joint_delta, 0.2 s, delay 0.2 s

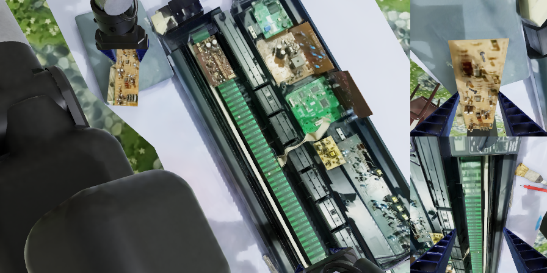R joints -25 -46 25 -106 -52 87 36, 333 -220 161, 7 9 -99, -100 0 -7, 77. L joints 7 77 -25 -90 89 54 31, 155 439 94, -8 -17 -98, 90 -44 1, 62. Camera 151 -15 1227, 8 15 -99, 89 -45 0

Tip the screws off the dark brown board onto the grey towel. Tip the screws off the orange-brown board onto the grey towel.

R500500500500500500500501 L476487503677550567688460
